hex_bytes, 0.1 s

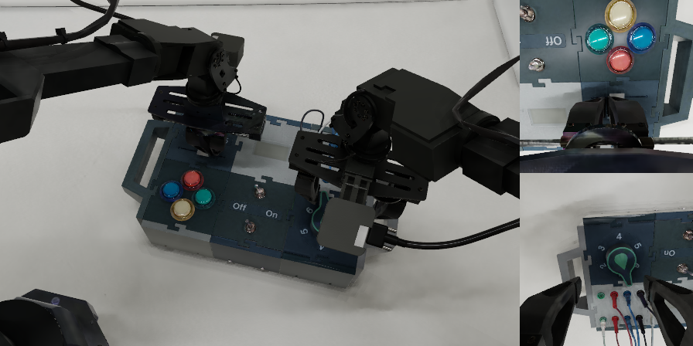R 108 579 261, -2 100 -3, -96 -1 30, 67. L -69 641 374, 0 100 -1, -97 0 26, 0. Camera 741, 0 89 46, 100 0 0

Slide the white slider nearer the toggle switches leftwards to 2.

7FF8118138087EE7D40007FE80E7F8800800800FFF
